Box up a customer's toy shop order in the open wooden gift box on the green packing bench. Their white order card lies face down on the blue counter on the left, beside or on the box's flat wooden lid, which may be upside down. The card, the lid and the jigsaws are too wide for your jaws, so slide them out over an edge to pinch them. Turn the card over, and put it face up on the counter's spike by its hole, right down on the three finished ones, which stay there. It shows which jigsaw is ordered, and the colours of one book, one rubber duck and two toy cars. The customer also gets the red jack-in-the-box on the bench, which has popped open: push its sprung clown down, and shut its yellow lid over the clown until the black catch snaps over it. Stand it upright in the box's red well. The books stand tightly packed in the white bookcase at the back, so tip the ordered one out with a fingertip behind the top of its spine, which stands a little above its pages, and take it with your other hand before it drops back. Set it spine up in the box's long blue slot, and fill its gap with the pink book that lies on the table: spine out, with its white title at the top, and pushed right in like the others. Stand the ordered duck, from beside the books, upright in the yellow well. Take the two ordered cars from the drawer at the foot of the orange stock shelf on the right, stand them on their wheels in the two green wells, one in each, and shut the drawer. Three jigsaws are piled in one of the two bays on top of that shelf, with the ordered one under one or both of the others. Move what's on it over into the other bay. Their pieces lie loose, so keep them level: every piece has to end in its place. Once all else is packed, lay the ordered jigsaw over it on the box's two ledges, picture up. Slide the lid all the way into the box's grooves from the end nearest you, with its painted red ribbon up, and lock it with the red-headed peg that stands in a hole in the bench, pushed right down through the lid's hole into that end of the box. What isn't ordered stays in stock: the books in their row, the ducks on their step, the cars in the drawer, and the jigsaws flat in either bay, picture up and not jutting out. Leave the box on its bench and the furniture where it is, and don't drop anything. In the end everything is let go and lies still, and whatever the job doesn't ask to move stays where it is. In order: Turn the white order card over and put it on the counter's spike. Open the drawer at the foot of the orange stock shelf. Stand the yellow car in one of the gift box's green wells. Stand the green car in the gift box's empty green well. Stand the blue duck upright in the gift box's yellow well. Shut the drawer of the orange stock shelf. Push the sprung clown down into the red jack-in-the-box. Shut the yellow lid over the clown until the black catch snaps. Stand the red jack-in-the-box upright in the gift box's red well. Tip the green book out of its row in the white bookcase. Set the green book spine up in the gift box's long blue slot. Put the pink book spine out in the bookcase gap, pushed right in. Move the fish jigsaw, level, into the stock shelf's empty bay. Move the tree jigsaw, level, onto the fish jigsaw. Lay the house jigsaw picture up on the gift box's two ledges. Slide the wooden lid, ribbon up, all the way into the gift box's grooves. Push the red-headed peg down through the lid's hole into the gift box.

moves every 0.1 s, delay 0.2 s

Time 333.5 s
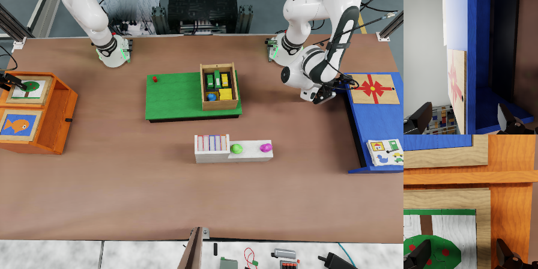C571 R276712383515599499401515503090e349595454 L673716383594534502466594499089e621594449

R525500500
R525500500
R526501500
R526501500500503500500
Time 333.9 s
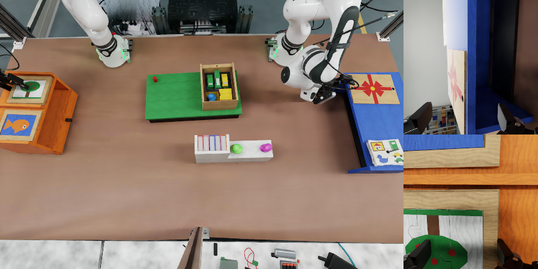C571 R280712383515599500401515501090e351595455 L673716383594534502466594499089e621594449

R522502500500503500500
R518502500500503501500
R514502500500503501500
R512502500500503501500
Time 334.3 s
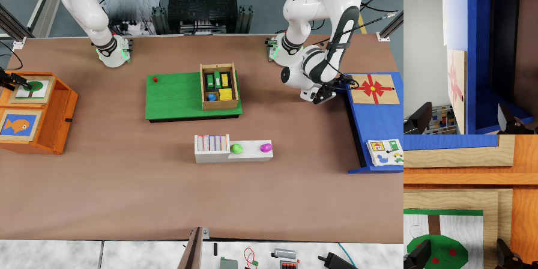C571 R283712383515599500401515501090e353594457 L673716383594534502466594499089e621594449

R514492499500503503500
R516481499500503506500
R522479499500502514500
R525480502500501521500
